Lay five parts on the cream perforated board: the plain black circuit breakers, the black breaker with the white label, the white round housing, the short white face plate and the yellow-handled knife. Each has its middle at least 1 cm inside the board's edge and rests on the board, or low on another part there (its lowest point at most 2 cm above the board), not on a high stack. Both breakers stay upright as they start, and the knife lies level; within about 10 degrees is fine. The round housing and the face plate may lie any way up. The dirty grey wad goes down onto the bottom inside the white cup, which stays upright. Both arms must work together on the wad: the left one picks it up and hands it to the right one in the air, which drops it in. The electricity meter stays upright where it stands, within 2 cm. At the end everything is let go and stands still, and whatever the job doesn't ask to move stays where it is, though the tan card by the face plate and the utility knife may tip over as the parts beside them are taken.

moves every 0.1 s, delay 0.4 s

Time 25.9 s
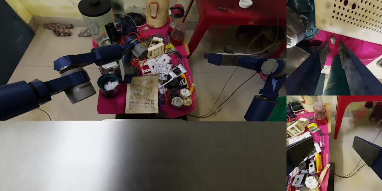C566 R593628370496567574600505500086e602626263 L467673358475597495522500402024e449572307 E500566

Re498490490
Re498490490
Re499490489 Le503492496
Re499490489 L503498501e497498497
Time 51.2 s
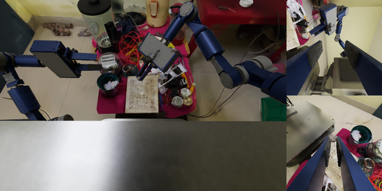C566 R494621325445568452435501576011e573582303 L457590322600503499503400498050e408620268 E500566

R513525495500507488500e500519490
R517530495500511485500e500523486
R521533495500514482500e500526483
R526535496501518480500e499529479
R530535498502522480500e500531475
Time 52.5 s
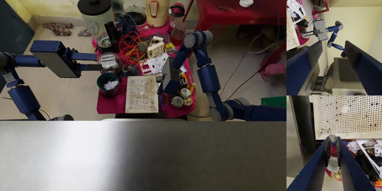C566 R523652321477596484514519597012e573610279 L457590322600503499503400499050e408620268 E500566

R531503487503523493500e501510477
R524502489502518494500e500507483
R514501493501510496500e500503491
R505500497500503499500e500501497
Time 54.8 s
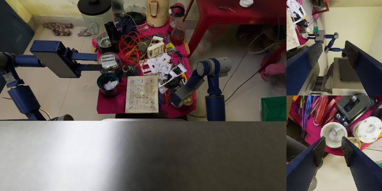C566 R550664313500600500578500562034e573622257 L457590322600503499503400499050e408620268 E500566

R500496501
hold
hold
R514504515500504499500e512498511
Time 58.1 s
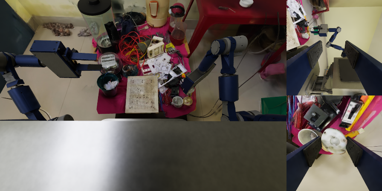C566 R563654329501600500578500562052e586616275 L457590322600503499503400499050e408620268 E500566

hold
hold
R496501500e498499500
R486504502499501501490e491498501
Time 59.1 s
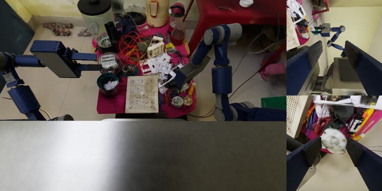C566 R550648330499600497580502560052e576611280 L457590322600503499503400499050e408620268 E500566

R428511485500499497490e457475497
R431508481502498497490e459474495
R437505479503497497490e463474493
R445503479504497496490e467474493
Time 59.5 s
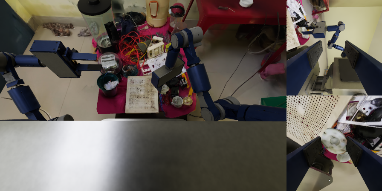C566 R523654329499600494582504558052e561605280 L457590322600503499503400499050e408620268 E500566

R454502481505497497490e472476492
R464500483505497498490e478481492
R475500487504497498490e485486494
R486499493503498499490e491491496
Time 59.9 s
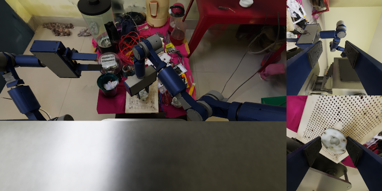C566 R495658321505600496580498559052e545595278 L457590322600503499503400499050e408620268 E500566

R495499498e497497498
R499499499
hold
hold
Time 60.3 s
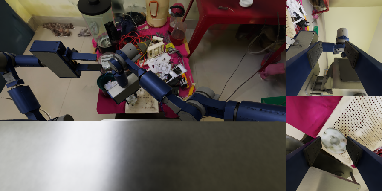C566 R482659314508600503578492562052e536587275 L457590322600503499503400499050e408620268 E500566

hold
R500506501
R500511503
R501511502
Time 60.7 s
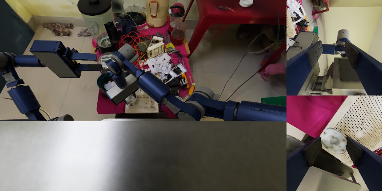C566 R481658314508600504578491562052e535587275 L457590322600503499503400499050e408620268 E500566

R501508501
R501507500
R501505500
R500502501501500500514
R500501501501500500513
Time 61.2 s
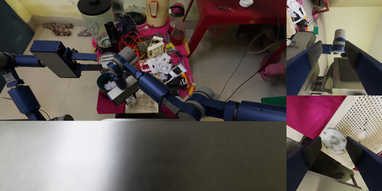C566 R481662315508600504577491563052e536587275 L457590322600503499503400499050e408620268 E500566

R501501500500500500505
hold
hold
hold
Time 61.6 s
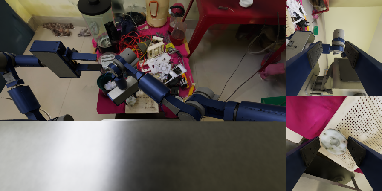C566 R481664315508600505578491562062e536587275 L457590322600503499503400499050e408620268 E500566

R499488499
R498476499
R505464502
R512456505
R521455508500500500477
R527457511500500500477
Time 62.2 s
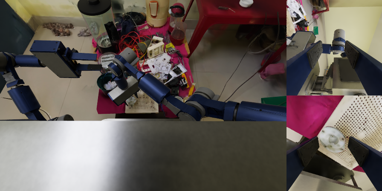C566 R482661315509600505578490562064e536587275 L457590322600503499503400499050e408620268 E500566

R516477507500500500491
R504494502
hold
hold
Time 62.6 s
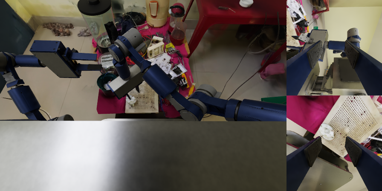C566 R488643317508600504578491562048e538587277 L457590322600503499503400499050e408620268 E500566

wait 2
R507504505499502501500e504503502
R526513517496506502500e516512507
R553523532494510504500e531522511
R577528542494514505500e544530513
R601530548496518504500e554532512
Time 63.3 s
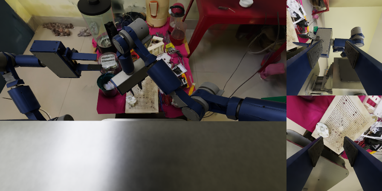C566 R491639319508600505578491562043e541588280 L457590322600503499503400499050e408620268 E500566

R614525547500519503500e559529509
R614517539502518501500e557524505
R597508527503514499500e546516503
R562502515503508498500e529509500
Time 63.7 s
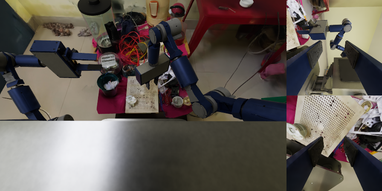C566 R516649333501600496587500549043e554597283 L457590322600503499503400499050e408620268 E500566

R524500505502503499500e512504499
R504500501
hold
hold
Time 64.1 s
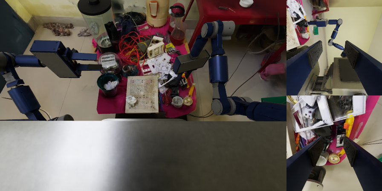C566 R559655347500600499596500528043e575606286 L458590322600503499503400499050e408620268 E500566

hold
R499509497499499500500
R498519495
R499520496
R500517499
R500513500
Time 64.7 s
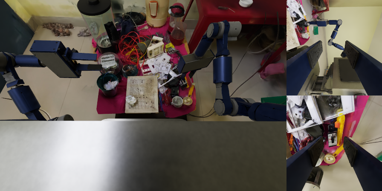C566 R562655348500600500596500527043e577607285 L457590322600503499503400499050e408620268 E500566

R500510499
R500505500500499500472
R500502500500499500472
R500500500500500500488
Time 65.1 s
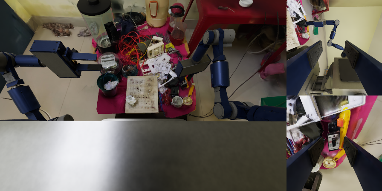C566 R562663347500600500596500528043e577610283 L457590322600503499503400499050e408620268 E500566

R500500500500500500489
R500500500500500500489
R500498498
R500498495
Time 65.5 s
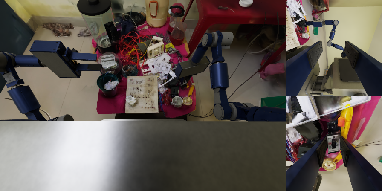C566 R562665347500600499596500528026e577610282 L457590322600503499503400499050e408620268 E500566

R500498492
R501496492
R501488496
R500480499
R500466500
R500455501
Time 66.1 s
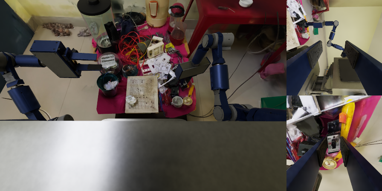C566 R562664344500600499596500529026e577611281 L457590322600503499503400499050e408620268 E500566

R494451501
R488453499
R492473499
R498492501
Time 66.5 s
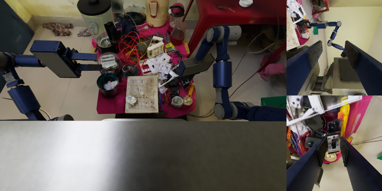C566 R562654343500600499596500528026e577609283 L457590322600503499503400499050e408620268 E500566

hold
hold
hold
R496501500e498500499
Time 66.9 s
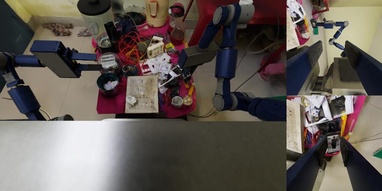C566 R558639343500600500596500529026e575603289 L457590322600503499503400499050e408620268 E500566

R486503502500503501490e492497500
R472505504499505501490e483493501
R458507504498507500490e475487502
R446507503498508500490e469483502
R438507500498508500490e466480500
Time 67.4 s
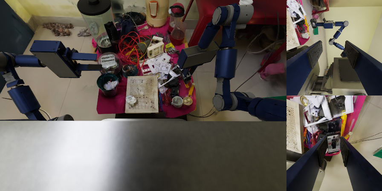C566 R557639343500600499596500527026e574603289 L457590322600503499503400499050e408620268 E500566

R433506496499508499490e463477499
R431504491501507497490e462475496
R434503487502506497490e464475494
R436502483503505497490e466473492
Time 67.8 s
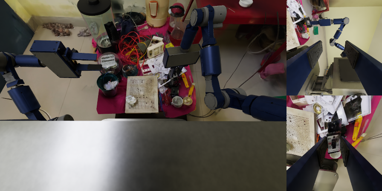C566 R538643345499600496599501516026e563598289 L457590322600503499503400499050e408620268 E500566

R442500481504505497490e469474491
R450499481504504497490e473475491
R461499483504502497490e479479492
R471498486504501498490e484485492
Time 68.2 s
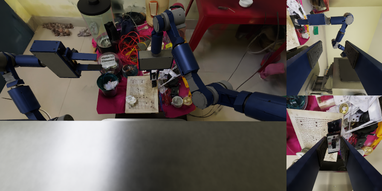C566 R510646340503600497600497504026e548588288 L457590322600503499503400499050e408620268 E500566

R484498492e491492495
R494500497e497497498
hold
hold
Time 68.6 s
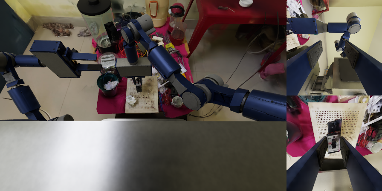C566 R491646333508600503600493498026e538579284 L457590322600503499503400499050e408620268 E500566

hold
hold
R500509502
R501518503500501499490
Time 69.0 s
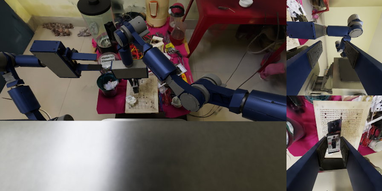C566 R488646332508600504600492498026e536577283 L457590322600503499503400499050e408620268 E500566

R501519502
R501518502
R501515502
R501512501
R501509501
R501507500
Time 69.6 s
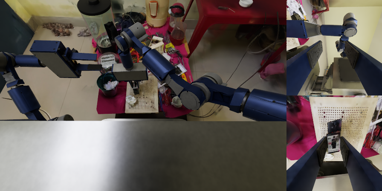C566 R488653332509600504600491498026e536576284 L457590322600503499503400499050e408620268 E500566

R500503500500500500514
R500501501500500500513
R500500500500500500505
hold
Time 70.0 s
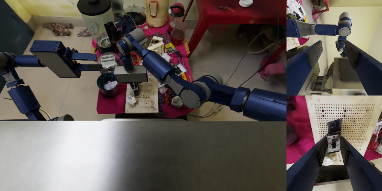C566 R488657333509600504600491498026e536575284 L457590322600503499503400499050e408620268 E500566

hold
hold
R499489500
R498479499
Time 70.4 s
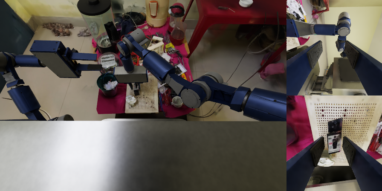C566 R488658333509600504600492497039e536575285 L457590322600503499503400499050e408620268 E500566

R500466498
R503456498
R514458498500500500514
R524460498500500500514
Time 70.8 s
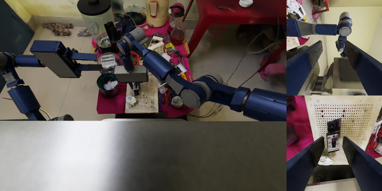C566 R489655333509600504600491497039e536576284 L457590322600503499503400499050e408620268 E500566

R529461498500500500505
R529461498
R516478500
R503495500
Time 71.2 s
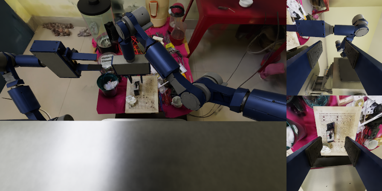C566 R492637333509600505600492497050e537577284 L457590322600503499503400499050e408620268 E500566

hold
hold
hold
R505505502499501501500e504505501
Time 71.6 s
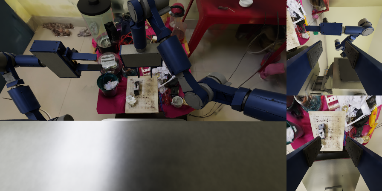C566 R501625332509600505600491497053e541581286 L457590322600503499503400499050e408620268 E500566

R518519506498503503500e515519501
R537536510496505505500e528535500
R554549509496507506500e540547496
R567554506497508505500e548552489
R573553500498507503500e550550482
R570545494500506500500e547543478
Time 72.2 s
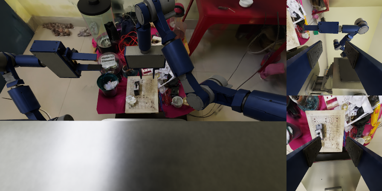C566 R506631334506600502600494495053e545586286 L457590322600503499503400499050e408620268 E500566

R558534491501504499500e539532479
R537520493e525519485
R514507497e510507494
R503501499
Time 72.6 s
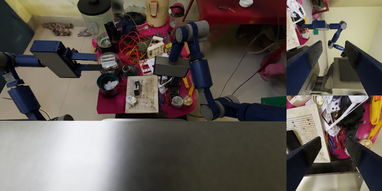C566 R534652335500600499599500484053e563605281 L457590322600503499503400499050e408620268 E500566

hold
hold
hold
R498510502
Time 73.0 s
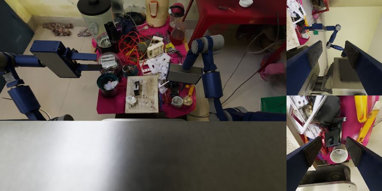C566 R547660333500600499598500482053e573613276 L457590322600503499503400499050e408620268 E500566

R497519504501500499500
R498520502
R500518500
R500514499
R500510499
R500505500500500500473
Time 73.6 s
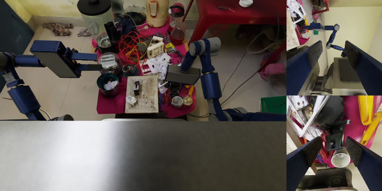C566 R546664334500600501598500482053e573614275 L457590322600503499503400499050e408620268 E500566

R500501500500500500473
R500500500500500500487
R500500500500500500488
R500500500500500500488
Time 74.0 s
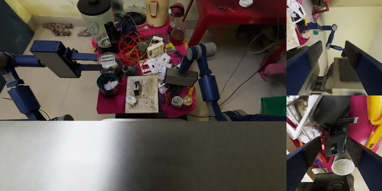C566 R546669334500600501598500482046e573615273 L457590322600503499503400499050e408620268 E500566

R500491500
R500482500
R500468500
R500456500
R500451501
